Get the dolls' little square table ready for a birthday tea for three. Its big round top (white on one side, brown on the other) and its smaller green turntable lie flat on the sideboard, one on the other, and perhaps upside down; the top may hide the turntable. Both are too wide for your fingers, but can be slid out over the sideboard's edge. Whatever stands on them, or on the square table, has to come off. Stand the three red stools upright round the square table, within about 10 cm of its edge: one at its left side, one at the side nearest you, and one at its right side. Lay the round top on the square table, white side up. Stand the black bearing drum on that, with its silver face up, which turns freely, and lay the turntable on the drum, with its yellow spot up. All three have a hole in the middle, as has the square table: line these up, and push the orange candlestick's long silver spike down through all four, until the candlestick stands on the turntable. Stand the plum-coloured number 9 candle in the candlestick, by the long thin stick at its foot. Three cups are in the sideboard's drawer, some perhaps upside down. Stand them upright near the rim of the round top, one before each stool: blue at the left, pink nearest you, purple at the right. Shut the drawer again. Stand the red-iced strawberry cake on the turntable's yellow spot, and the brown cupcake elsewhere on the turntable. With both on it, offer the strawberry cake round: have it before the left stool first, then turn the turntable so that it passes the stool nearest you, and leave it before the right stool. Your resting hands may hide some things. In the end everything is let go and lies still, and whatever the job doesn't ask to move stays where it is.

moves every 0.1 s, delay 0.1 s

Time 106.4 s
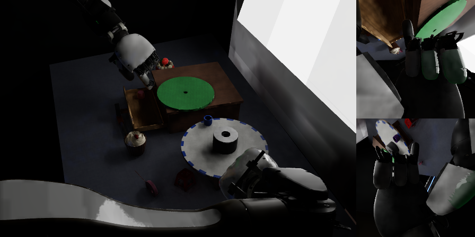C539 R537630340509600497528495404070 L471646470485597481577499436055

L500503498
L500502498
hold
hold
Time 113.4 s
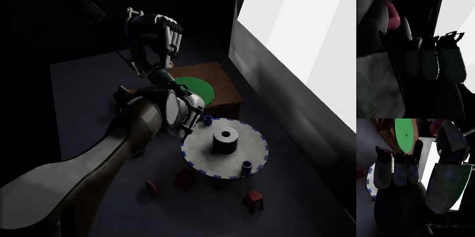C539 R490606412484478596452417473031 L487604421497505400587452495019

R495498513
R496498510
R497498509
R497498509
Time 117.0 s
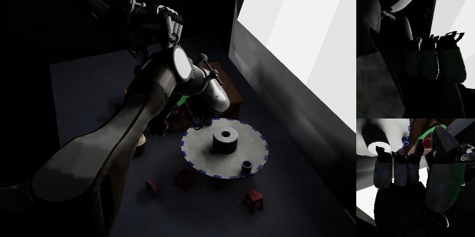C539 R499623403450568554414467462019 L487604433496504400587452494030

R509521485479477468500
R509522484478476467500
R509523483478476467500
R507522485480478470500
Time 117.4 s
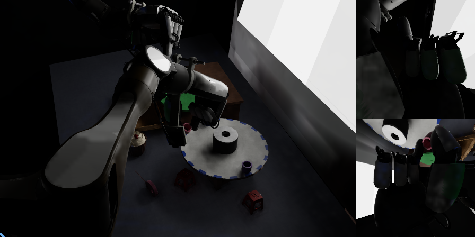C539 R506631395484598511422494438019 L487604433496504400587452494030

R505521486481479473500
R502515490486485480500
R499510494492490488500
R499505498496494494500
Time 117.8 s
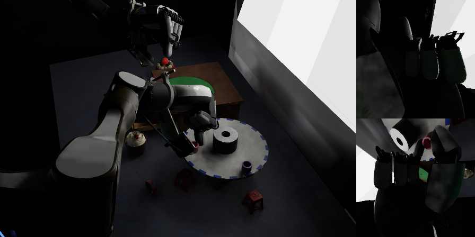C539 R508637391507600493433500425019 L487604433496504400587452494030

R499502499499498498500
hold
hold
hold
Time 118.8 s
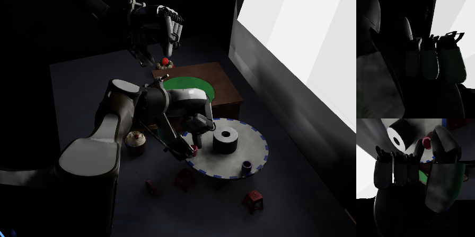C539 R507639391509599493435501424019 L487604433496504400587452494030

R500505501
R500505500
R500503501
hold
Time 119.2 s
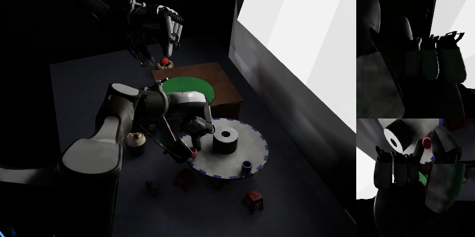C539 R507641391509599493435501424019 L487604433496504400587452494030

R501500500499500500518
R501500500499500500518
R501500500500500500510
R501500500500500500507
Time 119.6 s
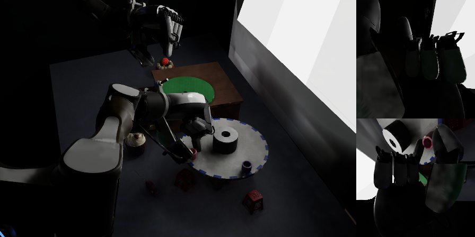C539 R507641391509599492435500424024 L487604433496504400587452494030

R501500500500500500506
R500500500500500500505
R500500500500500500505
R500500500500500500505
R500500500500500500505
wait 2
R500495500 L492503500506501497500
R499491500 L485507501511503494500
R499483501 L467515503522506489493
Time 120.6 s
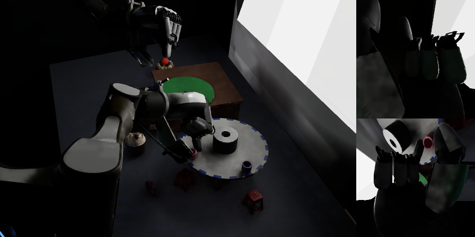C539 R507639392509599492436500424026 L483607434494518402584447486030

R498478501 L455522505531509484493
R498480501 L446528507537511482487
R498485501 L446531511539511481489
R499493500 L451538513540512482485
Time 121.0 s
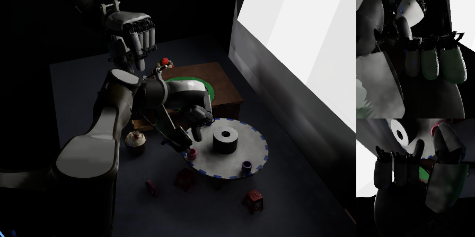C539 R506632392509599492436500424026 L465619437495568427561444444018

R499497500 L457543514540512483490
L466551516540511483486
L470558517540511484490
L474562516537510487500
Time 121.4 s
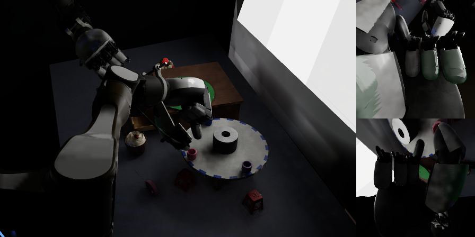C539 R506632392509599492435500424026 L457635444513595471538468413000

L475563513534510489500
L480550506523507494500
L482537501513504499500
L490519497505502500500
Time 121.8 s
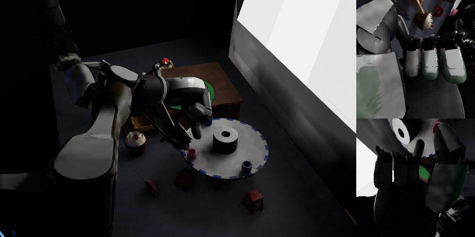C539 R506632392509599492435500424026 L451654450527596507525500403000

L494509496
L498503497
L499501498
L499501498
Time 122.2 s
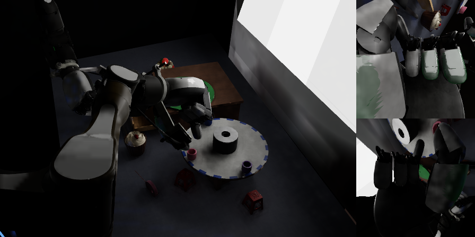C539 R506632392509599492435500424026 L450655449526596507525500403000

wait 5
L502502500
L505504500
L513506501
L520506503
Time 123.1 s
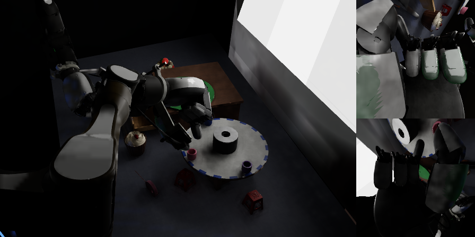C539 R506632392509599492435500424026 L451657449524597506525500403000

L529503506
L535501508
L539499510500500497500
L536498510501500497500
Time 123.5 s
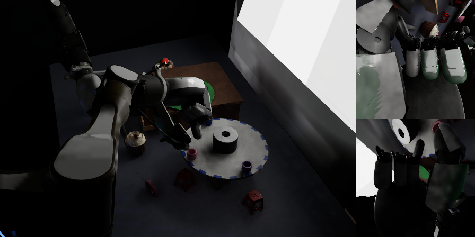C539 R506632392509599492435500424026 L462658451523597505525499403000

L528498508501500497500
L523498507501500497500
L520498506
L518498506
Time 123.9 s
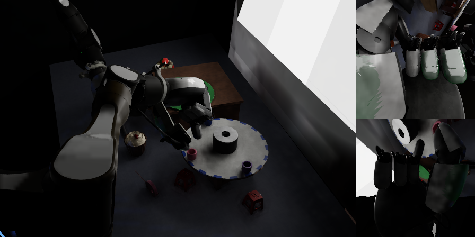C539 R506632392509599492435500424026 L469658453524597505525499403000

L515498505
L511498504
L510498504
L510498504
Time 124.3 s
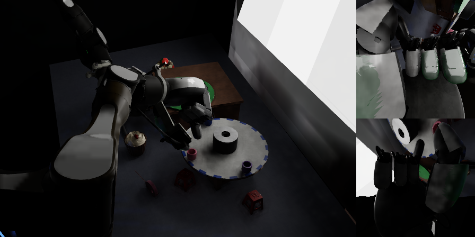C539 R506632392509599492435500424026 L472658454524597505525499403000

L511498504
L510498504
L508498503
L507498503
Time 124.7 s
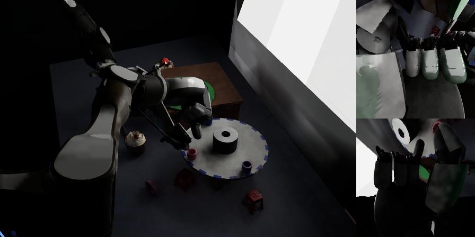C539 R506632392509599492435500424026 L474658454524597505524499403000

L506498503
L506498503
L506498503
L506498503
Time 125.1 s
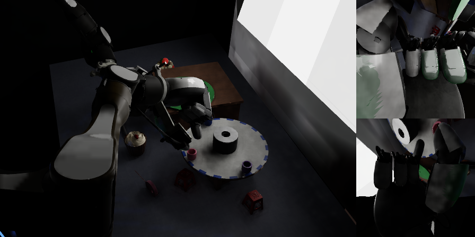C539 R506632392509599492435500424026 L474658454524597505524499403000

L506498503
L506498503
L506498502
L506498503
L506498503
L506498502
L506498503
L506498503
L506498502
L502495502
L498493501
L495480499498493501500
L493468498496487504500
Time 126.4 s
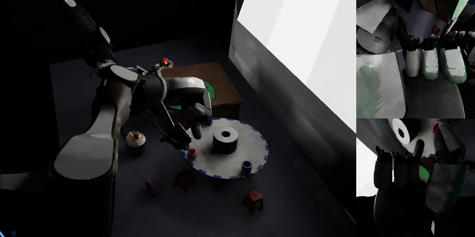C539 R506632392509599492435500424026 L473655453521598505531498405000

L498452498491477506523
L503443499487469507523
L512442503482465507539
L518447505479463506532
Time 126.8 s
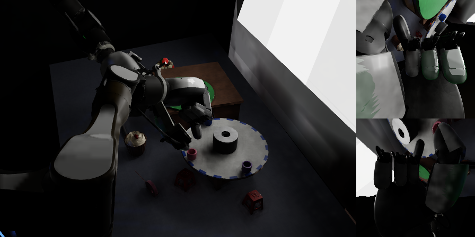C539 R506632392509599492435500424026 L474638451507599488569486428023

L527458508476463506540
L532469509474465507532
L539483510474466509540
L545493510473467511532
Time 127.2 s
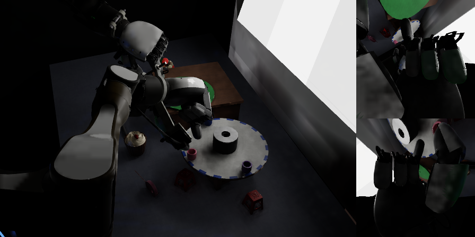C539 R506632392509599492435500424026 L486628455508589454596481479060

L550504509473467513529
L554510508474467514520
L554515508478468513514
L552518507482471511509
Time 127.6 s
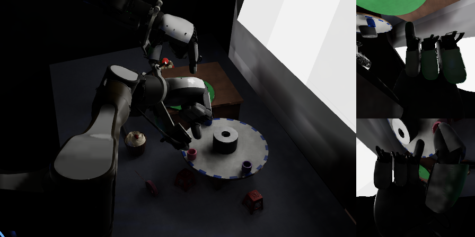C539 R506632392509599492435500424026 L505632460521569431595501530080

L538515502488480508506
L526511499493487505505
L514505496496494502500
L506502497
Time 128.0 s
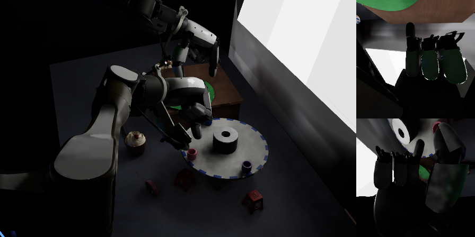C539 R506632392509599492435500424026 L513635460529563428589511545081

hold
hold
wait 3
L500504500
L500508500
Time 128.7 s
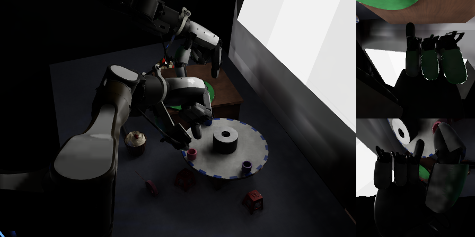C539 R506632392509599492435500424026 L514635460529563428588511545082

L498515500
L497519499
L496517498
L496513499
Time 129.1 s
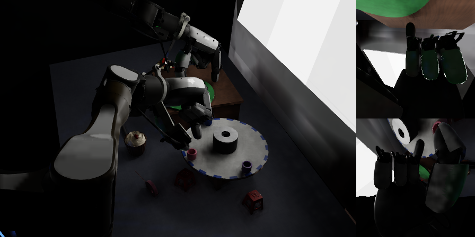C539 R506632392509599492435500424026 L514640460530563428588511546082

L495507498
L493504497
L486503494
L483503492
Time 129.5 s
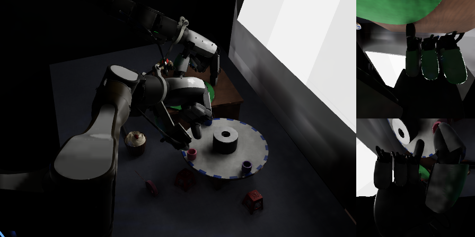C539 R506632392509599492435500424026 L512641458530563428588510545082

L484503495
L486503497
L487503497
L488503497
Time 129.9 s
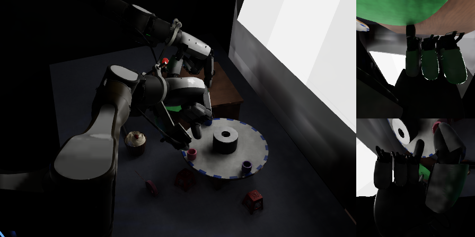C539 R506632392509599492435500424026 L507641456529563428589510545082

L489503497
L490503497
L490503497
L490502496
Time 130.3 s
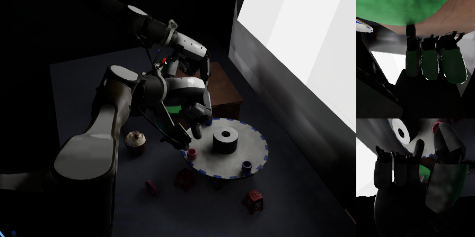C539 R506632392509599492435500424026 L505641455529563428589510545082

L492502498
L495503499
L497503500
L497503500
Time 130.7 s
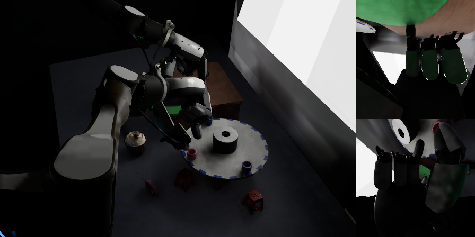C539 R506632392509599492435500424026 L504641454529563428589510545083

L497502500
L497502500
L498502500
L498502500
L498502500
L498502500
L499502500
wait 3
R495500503496496498500 L501498501
R490499507493492497500 L503495502
R476498517486484495505 L506488504
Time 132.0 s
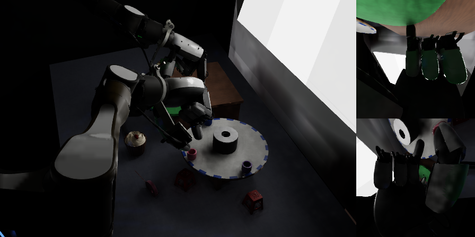C539 R506632391513598486438497421026 L503641455528564428589511544083

R466497524480477492505 L509481505
R456498533476471491507 L510479503498498498500
R453498536474468491506 L510478501498498497500
R454501538473467491508 L507484501498499497500
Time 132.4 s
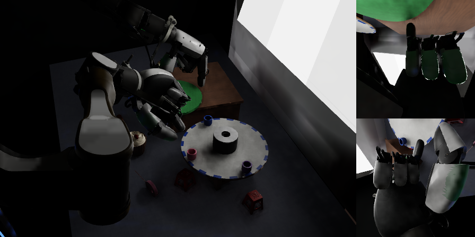C539 R494630400537585463469473409028 L504638455526565429589513544083

R457503538472467490507 L506488501498498497500
R462507539472468490508 L505491502499499497500
R466510540472468489507 L505492501
R471515540471469489509 L505492501
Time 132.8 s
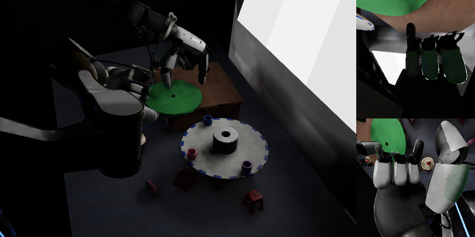C539 R481631416573555459506435424032 L504637456527564428588513545083

R474519540471469489508 L505492501
R479522541471470489507 L504494500
R483524542471470489506 L502496500
R486524539474473490506 L501498501
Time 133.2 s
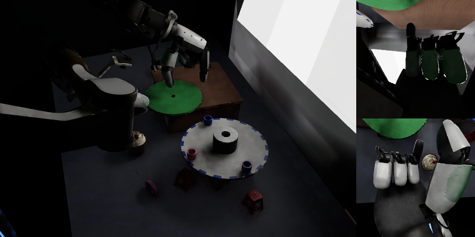C539 R476637430593529479518411459034 L505635456528563428589511545083

R488524535476476491505
R491519524482483494505
R493514515489490496505
R496507508495496498505
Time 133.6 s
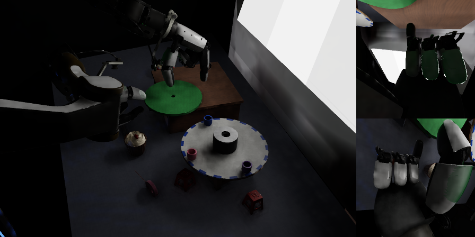C539 R473644441599517499516402488035 L505635456529563428589511545083

R499503503498499499505
R499501501500500500505
R500500500500500500505
hold
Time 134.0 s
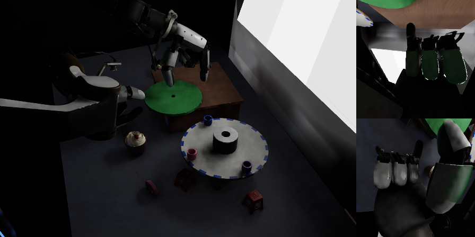C539 R473645441599516500516402489035 L505635456529563428589511545083

R503500500500500500495
R507500499500501500495
R513500499
R517500498
R516500498
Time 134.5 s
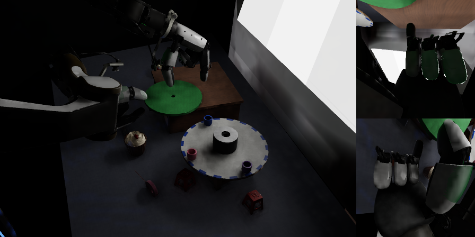C539 R476645441599516499516402490035 L505635456529563428589511545083

R513500499
R511500500
R509500499
R510499499
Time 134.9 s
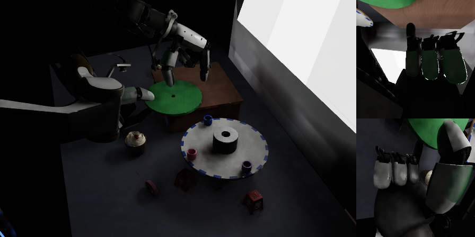C539 R480645441599516499516402490035 L505635456529563428589511545083

R508499500
R507499500
R506500500
R504500500
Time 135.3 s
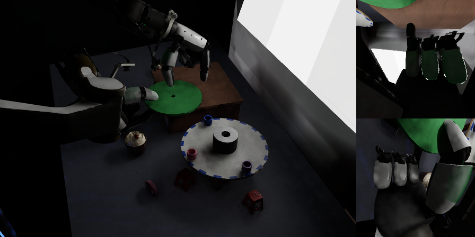C539 R482645441599516499516402490035 L505635456529563428589511545083

R503500499
R502500500500500500467
R501500500500500500467
R501500500500500500482
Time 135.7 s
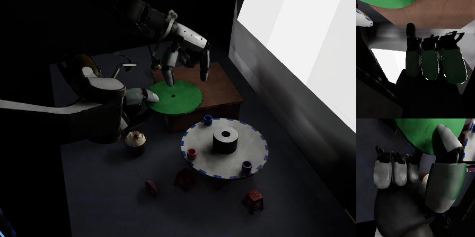C539 R483645440599516499515402490007 L505635456529563428589511545083

hold
hold
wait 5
L501495499496496500500
R500500500 L503489499491493500500
